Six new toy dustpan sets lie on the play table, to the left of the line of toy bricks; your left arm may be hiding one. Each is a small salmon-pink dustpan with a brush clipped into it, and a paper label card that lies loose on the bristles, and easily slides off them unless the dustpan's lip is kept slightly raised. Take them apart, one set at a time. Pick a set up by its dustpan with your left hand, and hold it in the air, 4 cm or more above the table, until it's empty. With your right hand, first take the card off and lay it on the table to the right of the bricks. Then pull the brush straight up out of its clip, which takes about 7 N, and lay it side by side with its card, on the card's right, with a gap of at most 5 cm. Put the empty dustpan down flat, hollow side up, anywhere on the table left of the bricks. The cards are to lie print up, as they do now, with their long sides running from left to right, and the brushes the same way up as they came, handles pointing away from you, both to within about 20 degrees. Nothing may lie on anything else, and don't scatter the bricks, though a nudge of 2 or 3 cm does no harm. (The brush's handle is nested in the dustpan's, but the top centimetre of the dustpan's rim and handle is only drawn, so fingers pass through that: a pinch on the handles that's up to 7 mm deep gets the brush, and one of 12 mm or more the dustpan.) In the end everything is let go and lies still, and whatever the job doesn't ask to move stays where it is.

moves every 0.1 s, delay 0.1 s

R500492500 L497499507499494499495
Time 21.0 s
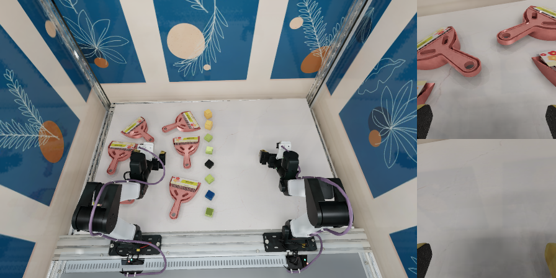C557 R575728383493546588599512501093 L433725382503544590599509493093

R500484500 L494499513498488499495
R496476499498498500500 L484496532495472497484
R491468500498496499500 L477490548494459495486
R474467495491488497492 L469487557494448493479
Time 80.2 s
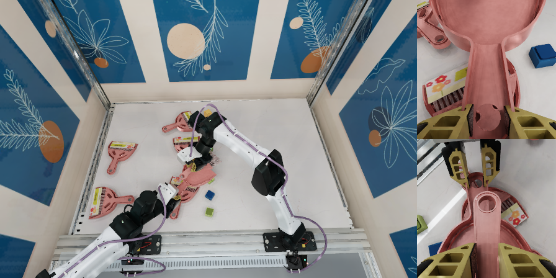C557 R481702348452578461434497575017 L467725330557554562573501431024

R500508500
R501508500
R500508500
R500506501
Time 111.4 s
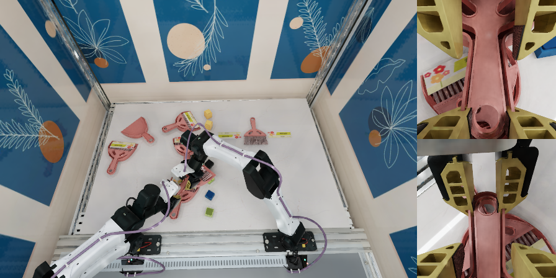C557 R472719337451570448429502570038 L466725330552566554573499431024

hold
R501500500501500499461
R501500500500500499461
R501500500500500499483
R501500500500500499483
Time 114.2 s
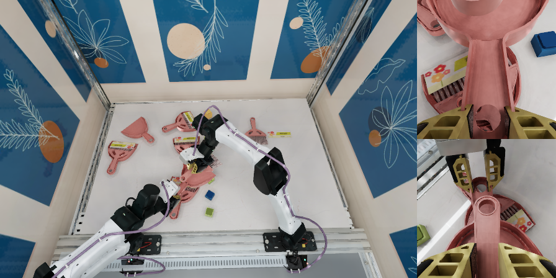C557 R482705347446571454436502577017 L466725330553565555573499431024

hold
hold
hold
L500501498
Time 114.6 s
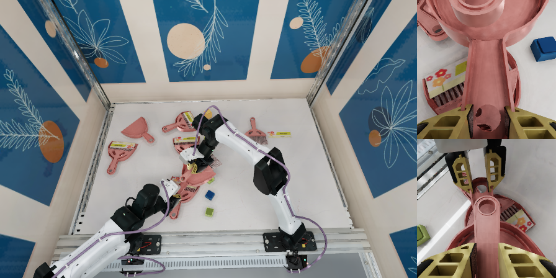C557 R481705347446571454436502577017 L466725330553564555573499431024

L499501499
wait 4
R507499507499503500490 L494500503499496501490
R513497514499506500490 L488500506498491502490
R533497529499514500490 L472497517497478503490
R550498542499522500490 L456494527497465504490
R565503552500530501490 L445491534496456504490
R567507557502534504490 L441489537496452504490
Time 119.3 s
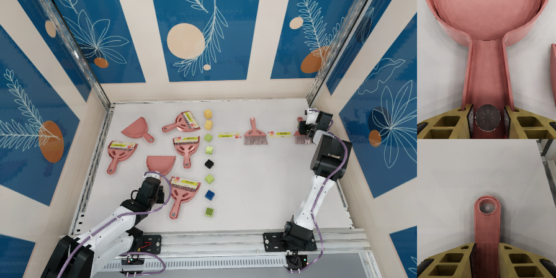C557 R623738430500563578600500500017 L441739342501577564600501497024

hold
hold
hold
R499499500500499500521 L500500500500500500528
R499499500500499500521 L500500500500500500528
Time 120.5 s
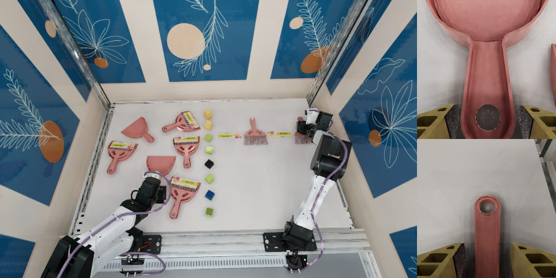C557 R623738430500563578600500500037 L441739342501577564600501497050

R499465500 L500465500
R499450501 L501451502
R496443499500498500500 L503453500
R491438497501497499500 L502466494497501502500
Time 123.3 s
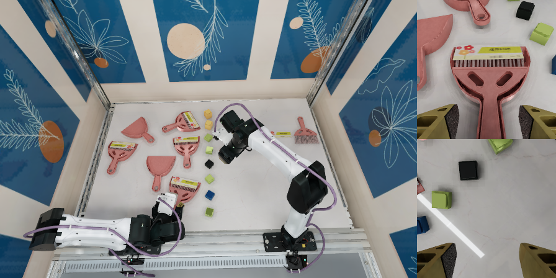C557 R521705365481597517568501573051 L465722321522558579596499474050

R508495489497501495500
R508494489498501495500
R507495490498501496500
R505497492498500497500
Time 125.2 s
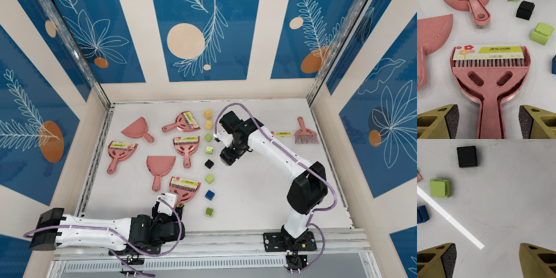C557 R523704362486598514569500572051 L465723321522558579596500473050

L497540482490500502500
L494546479487500502500
L495543479485498500500
L497532483487497497500
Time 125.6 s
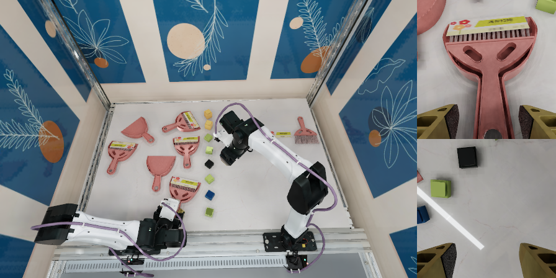C557 R523704362486598514569500572051 L463734316517566573595507471050

L499524487489497496500
L499517491492498496500
L499513494495499497500
L498510495496499498500
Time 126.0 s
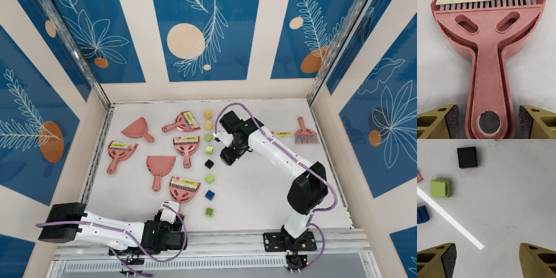C557 R523704362486598514569500572051 L463737314517570569596503472050

L498509496497499498500
L497509497
L497508497
L498507497
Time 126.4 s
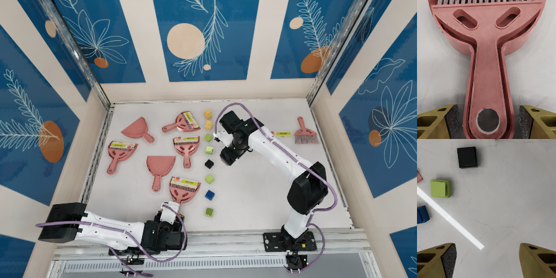C557 R523704362486598514569500572051 L463738313518571568596502473050

L500504498
hold
hold
hold
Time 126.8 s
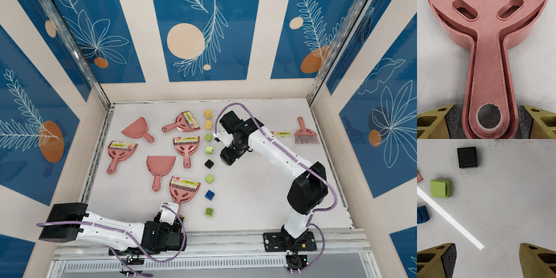C557 R523704362486598514569500572051 L463740312518572567596501473050

hold
hold
L499500501500500501460
L499499501500500501460
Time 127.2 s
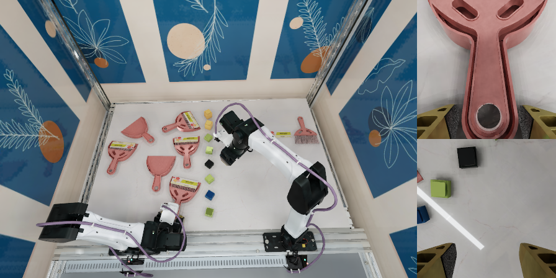C557 R523704362486598514569500572051 L463740312518572567596500473041

L499499500500500501469
L500499500500500501478
L500499500500500500478
L500499500500500500478
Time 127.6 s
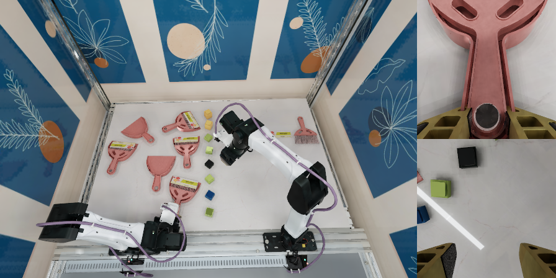C557 R523704362486598514569500572051 L463740312518572567596500473024

L500493500506500499490
L500487499511500497490
L499470500515500497490
L497453505518498496490
L498448513517498495490
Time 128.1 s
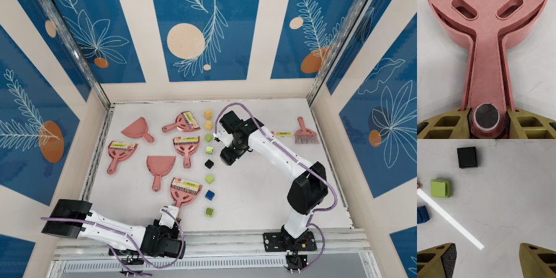C557 R523704362486598514569500572051 L463738310521569569595501469024

L499450517515501495490
L496463521513504498490
L496472521511507501490
R493500498 L498480521511510503490
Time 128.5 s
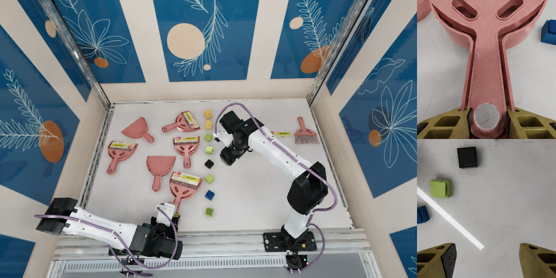C557 R523704362486598514569500572051 L464727312528562573595494468024

R486501497 L500487519510512504490
R466502494 L503493517508513505490
R451506491 L508494515506515504490
R441512490497503498500 L512495515505517502490
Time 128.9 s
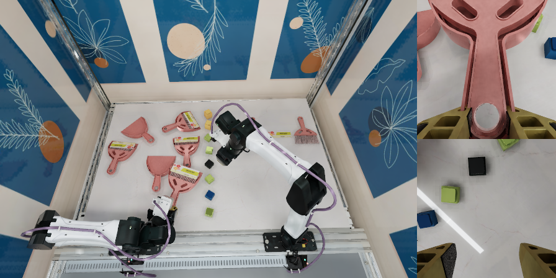C557 R514700361482597517567499575051 L461724319532559574592498461024

R441519489496504496500 L515494514504519500490
R453520491496506495500 L519493514504521499490
R463518493496506495500 L522491513504523498490
R479516496496506495500 L525490513504525496490
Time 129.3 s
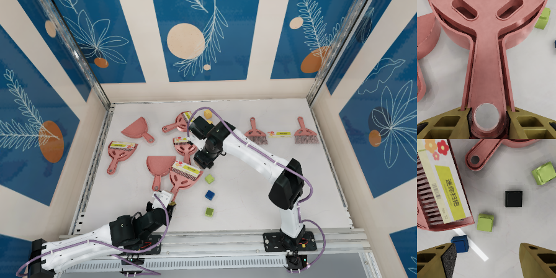C557 R495701358480597516565501576051 L460727324535561571589501455024

R488516498497506495500 L527487514505526494490
R497517498497505494500 L528484513506526492490
R501517499497504494500 L529483512507525492490
R502517500497503494500 L528481507508522492490
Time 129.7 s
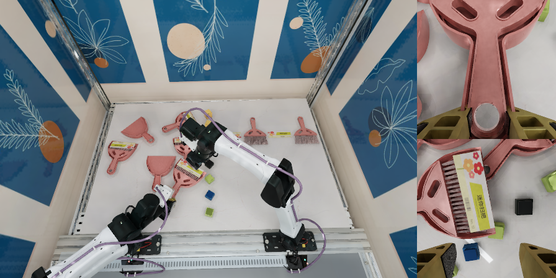C557 R490701357480597517567501574051 L460730328543565563583500444024

R502518500497503495500 L526478505510517492490
R502518500497502495500 L523477504510512491490
R502518500497502495500 L518478506510508492490
R502516500497502495500 L514480507509506492490
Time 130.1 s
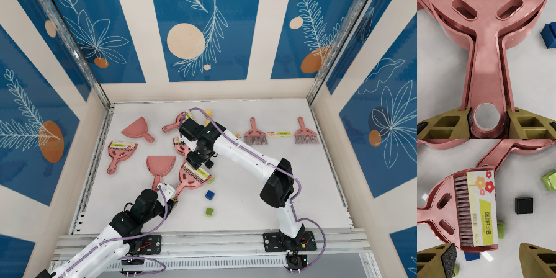C557 R490702357482597516568501573051 L463729328550564558576499435024

R502511500498501497500 L513481507508505493490
R501504499 L511482506507504494490
L508485506506502495490
L505488506505500496490
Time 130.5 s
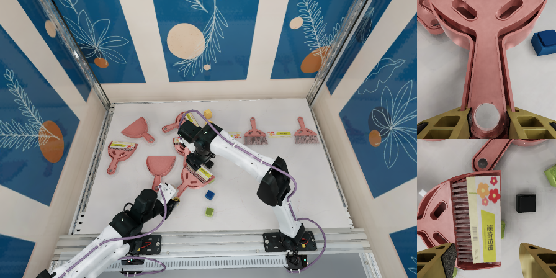C557 R490705357485598514569500572051 L465727329555560557573499431024

L503491505503500497490
L501494503
L500497501
hold
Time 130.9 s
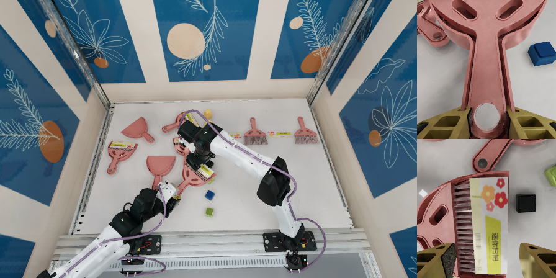C557 R490705357485598514569500572051 L467725330558557559572499431024

hold
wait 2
R501498500
R501497500
R501497500
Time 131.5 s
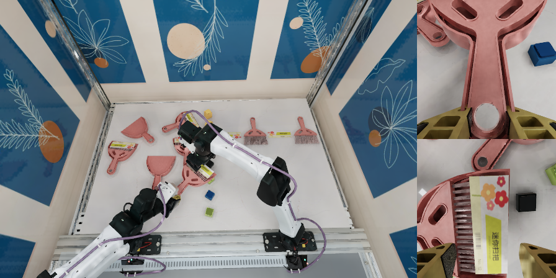C557 R491706357486598514569500572051 L467725330558557559572499431024

R500497500
R500497500
R500497500
R500497500
R500504501499500502500
R499512502497499503500
R498522504495499505500
R493528508495499508500
R491523510497499509500
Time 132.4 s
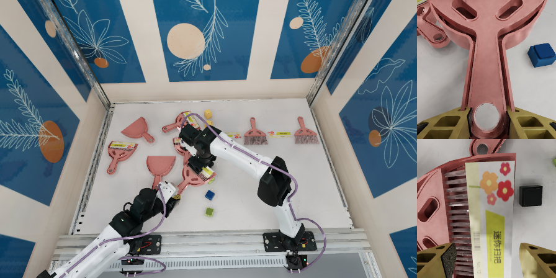C557 R493711355488599509569501572051 L467724330558556559572499431024

R489515511499498509500
R487504510501498508500
R488500509502498507500 L501498502
R490499508502498506500 L501497502
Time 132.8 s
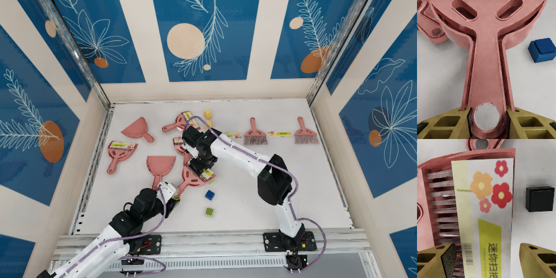C557 R492717356486599506569506572051 L466726329557558558572499431024

R492500507501499505500 L501497502
R493500506501499505500 L501497502
R494500506501499505500 L501497502
R495500505501499504500 L501497502
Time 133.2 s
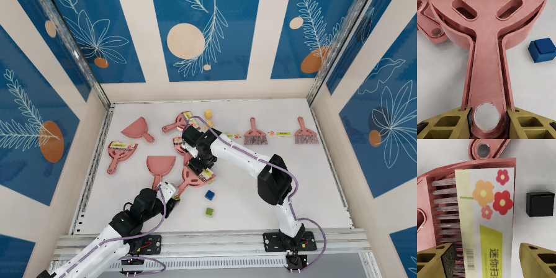C557 R491717357484598507569506572051 L466726329557558558572499431024

R496499505501499503500 L501497502
R497498504 L501497502
R498498502 L501497502
L501497502
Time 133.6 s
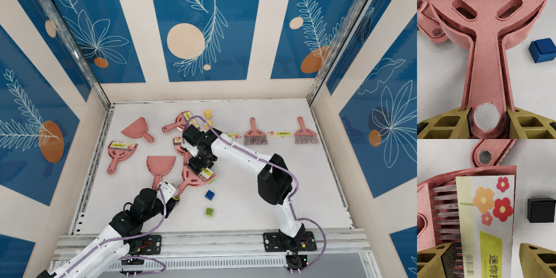C557 R490717358481598507568508573051 L466725330557558559572499431024

L502498501
L502498501
L502498501
L502499500
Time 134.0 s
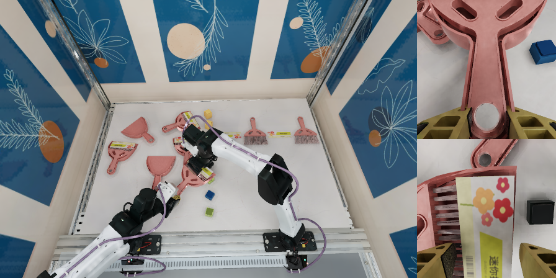C557 R490717358480598508568508573051 L466725330557558559573499431024

hold
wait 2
R500501499499500499495
R500501499499500499495
R501501500500500499490
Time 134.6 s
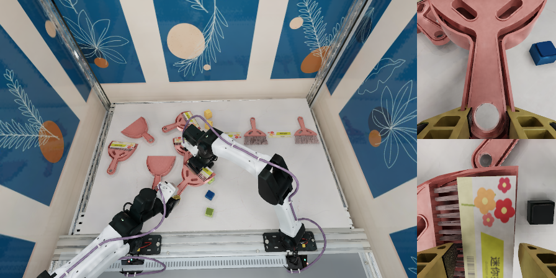C557 R490717358480598507568509573049 L466725330557557559572499431024

R501501501500500499490
R501501500500500499490
R500501499499500499490
R500501499499500499495
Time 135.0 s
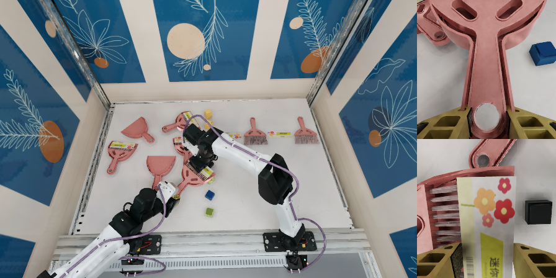C557 R490717358480598508568508573040 L466725330557557559573499431024

R500501499499500499490
R500503498499500499495
R500504498499500500495 L499502499
R500495498499500500495 L499502499
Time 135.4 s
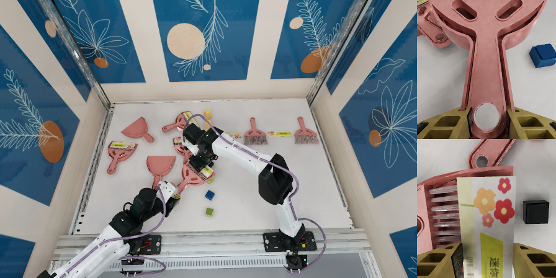C557 R491716359480598509568507572039 L466724330557556560573499431024

R500487498499500500505 L499502499
R501480499499499500500 L499502499
R502476499499498500500 L498504498
R516489502498489499500 L497508496497500503490
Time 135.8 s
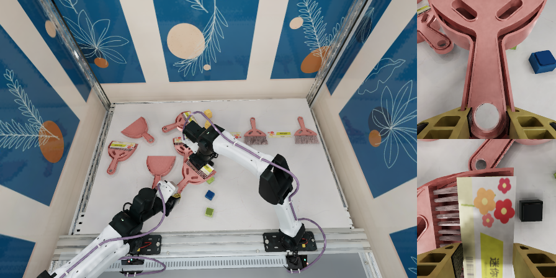C557 R490711360479597510569507572039 L467723331558554561573499431024

R533502506499481496500 L497509495497500503490
R553519512500470495500 L497509495497500503490
R568525519502462495500 L496509496497500503490
R569525522505457499500 L496509496497500503490
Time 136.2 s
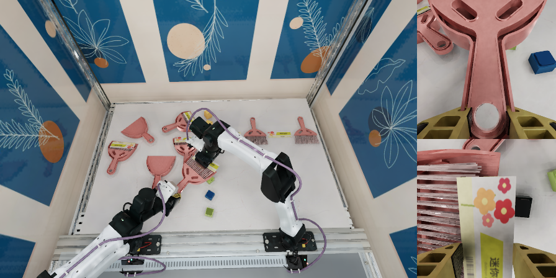C557 R500714362482598504555507583039 L467723331558554560572499431024

R562525526508453502500 L498504499
R548532522509456504500 L499503500
R536537520509460506500 L498503500
R519539514508470506500 L499502500
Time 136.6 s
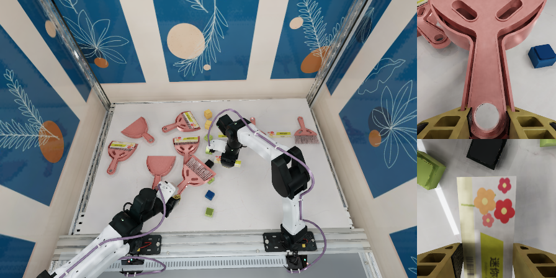C557 R522725368486599497522506597039 L467724330558556560572499431024

R506538511508479506500 L499502499
R497530509507488506500 L499503499
R496526507504493505500 L499503499
R496518506502496504500 L499503499
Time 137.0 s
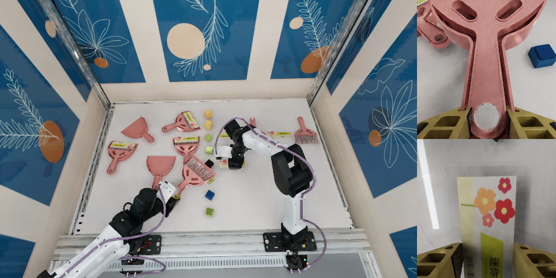C557 R526736371483598499502501600039 L467724330558556559572499431024

R497515503501498503500 L500502499
R500514500
R501514497
R502513497
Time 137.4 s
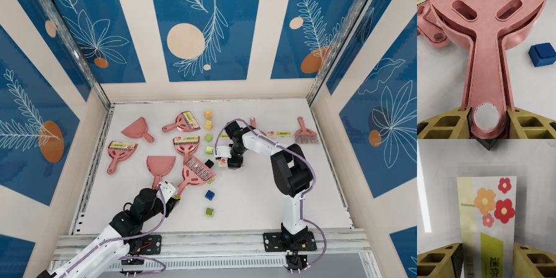C557 R525736372481598502500498600039 L467725330557556559572499431024

R502513497
R502512497
R502508498
R501503500499500500533
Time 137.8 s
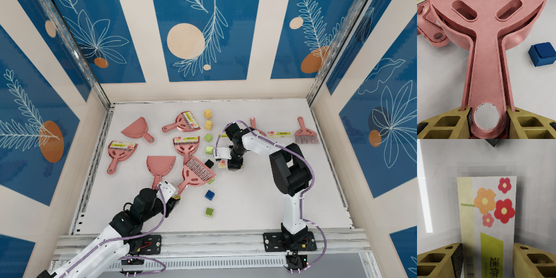C557 R525739371480598500500500600039 L467725330557557559572499431024

R500500501500500500533
R500499501500500500520
hold
hold
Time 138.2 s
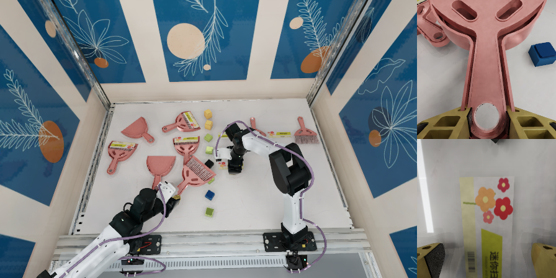C557 R525740371480598500500500600071 L467725330557557559572499431024

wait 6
R499499501
R499499502
R499499502
hold
hold
hold
hold
R500491499
R500482499
R499460499
R501442494
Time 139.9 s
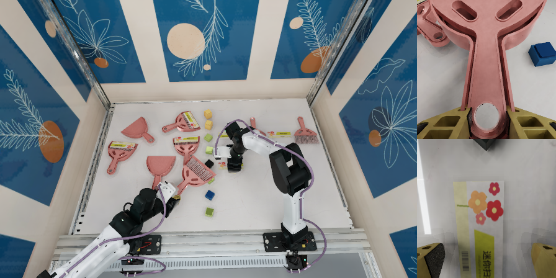C557 R524737373479598501500498600071 L467725330557557559572499431024

R499426488498497500500
R497417480497495501500
R490419470496491503495
R483424462495487505495
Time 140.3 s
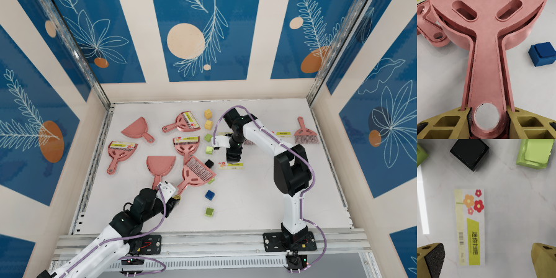C557 R522719377477597504498496600070 L467725330557557559572499431024

R472446451494481508491
R464464445492477510494
R454483440491472512489
R444489440491468516492
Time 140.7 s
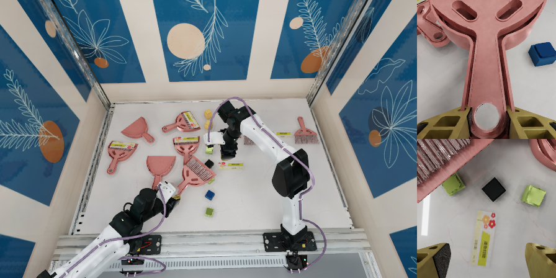C557 R511706369469595496481497598059 L467725330557557559572499431024

R436494441490466518488
R432500443488465519492
R435508446486467516489
R441512447485469514493
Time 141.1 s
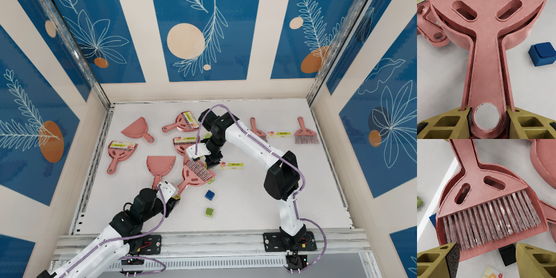C557 R490705354457588478450497586044 L467725330557557559572499431024

R455513451487476510495
R466513455489483507500
R480516463491490503500
R485520472494495502500
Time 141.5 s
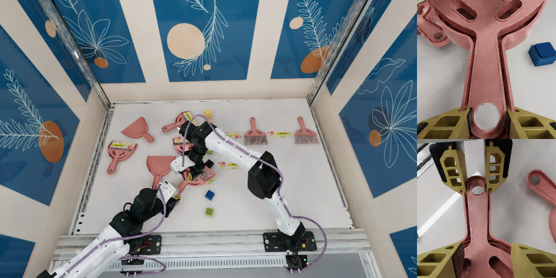C557 R474711341457580459430499571038 L467725330557557559572499431024

R492523483495498501500
R498523490496499500500
R498512494
R498507494
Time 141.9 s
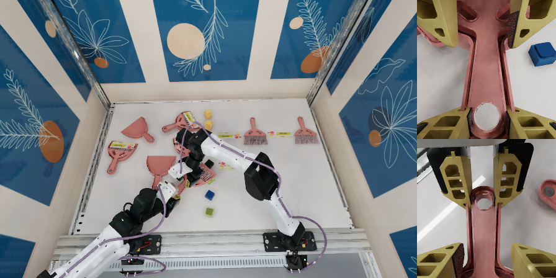C557 R473716339457579457428499570038 L467725330557557559572499431024

R499505493497500500500
R501505493496500500500
R501505492496500499500
R501504493497500499500
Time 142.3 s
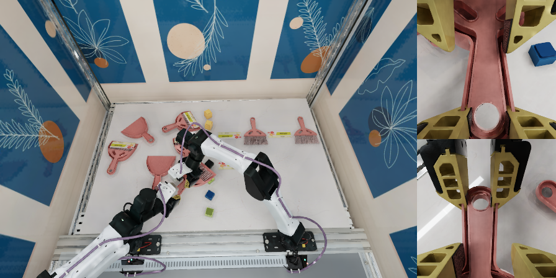C557 R472717339456579457428499570038 L467725330557557559572499431024

R500501495
R500500496
R500499497
R499498498
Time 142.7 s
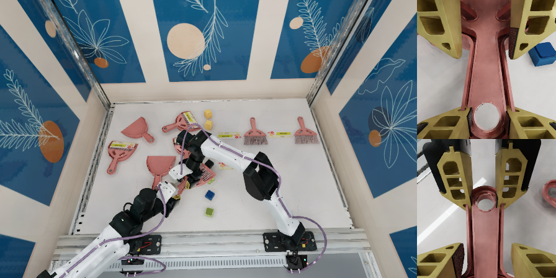C557 R472718338457578455428500570038 L467725330557557559572499431024

R500498498
R500498499
hold
hold
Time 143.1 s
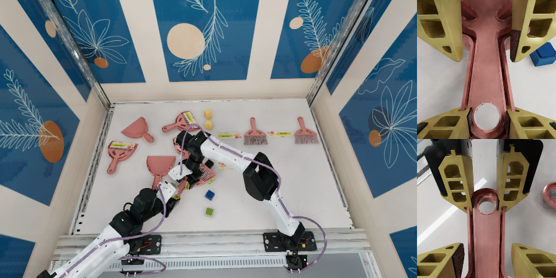C557 R472718337457578455428501569038 L467725330557557559572499431024

hold
hold
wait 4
R500499500500500500461
R500499501500500500461
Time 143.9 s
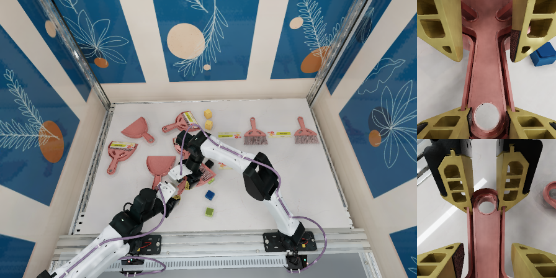C557 R472718337457578455428501570028 L466725330557557559572499431024

R500499500500500500483
R500499501500500500483
R500499500500500500483
R499491499
R498484499
R497476498
R496470497
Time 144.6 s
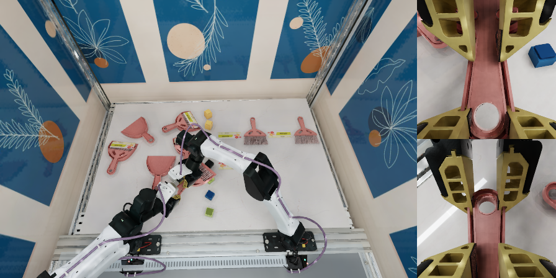C557 R472717337457579455428501570017 L467724331558555560572500431024

R503470503499502501490 L498505498
R509472509498504502490 L497510496495499503490
R519478518498506501490 L497511495495500503490
R529480526498509500490 L499505498
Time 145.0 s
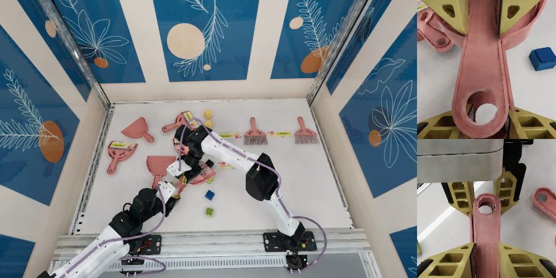C557 R473710339456579456429500571017 L466724331557556560572500431024

R528479526499508501490
R523478519500506502490 L501496502
R514479506 L502496502
R508482497 L502496502
